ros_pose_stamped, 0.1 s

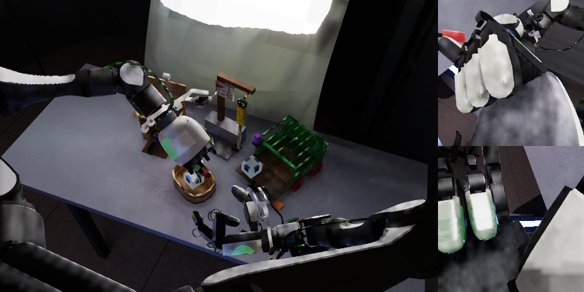R 275 -25 123, 54 81 -22, 84 -54 8, 90, tips 27 131 78, 29 18 88, 26 77 6, 42 73 -5, 58 70 -17. L 358 72 157, 14 9 -99, -43 -89 -15, 25, tips 19 -93 72, 21 -47 86, 10 -74 11, 26 -74 1, 43 -74 -10. Camera -126 -221 880, 57 27 -77, 41 -91 0
right_pose: {position: {x: 0.2754, y: -0.0253, z: 0.1233}, orientation: {x: -0.673, y: -0.397, z: -0.561, w: 0.274}}
right_gripper: {position: 0.0896}
right_thumb: {thumb_x: 0.0271, thumb_y: 0.1311, thumb_z: 0.0775}
right_index: {index_x: 0.0288, index_y: 0.0176, index_z: 0.0883}
right_middle: {middle_x: 0.0258, middle_y: 0.0767, middle_z: 0.0063}
right_ring: {ring_x: 0.0425, ring_y: 0.0731, ring_z: -0.0053}
right_little: {little_x: 0.0581, little_y: 0.0704, little_z: -0.0169}
left_pose: {position: {x: 0.3584, y: 0.0723, z: 0.1569}, orientation: {x: -0.970, y: 0.225, z: -0.059, w: 0.063}}
left_gripper: {position: 0.0247}
left_thumb: {thumb_x: 0.0189, thumb_y: -0.0935, thumb_z: 0.0718}
left_index: {index_x: 0.0212, index_y: -0.0468, index_z: 0.0858}
left_middle: {middle_x: 0.0105, middle_y: -0.0738, middle_z: 0.0109}
left_ring: {ring_x: 0.0264, ring_y: -0.0739, ring_z: 0.0008}
left_little: {little_x: 0.0427, little_y: -0.0737, little_z: -0.0097}

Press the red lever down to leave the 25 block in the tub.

right_pose: {position: {x: 0.2685, y: 0.0123, z: 0.1209}, orientation: {x: -0.653, y: -0.421, z: -0.555, w: 0.296}}
right_gripper: {position: 0.0950}
right_thumb: {thumb_x: 0.0273, thumb_y: 0.1303, thumb_z: 0.0776}
right_index: {index_x: 0.0290, index_y: 0.0183, index_z: 0.0883}
left_pose: {position: {x: 0.3590, y: 0.0716, z: 0.1323}, orientation: {x: -0.972, y: 0.220, z: -0.056, w: 0.061}}
left_gripper: {position: 0.0000}
left_thumb: {thumb_x: 0.0189, thumb_y: -0.0936, thumb_z: 0.0718}
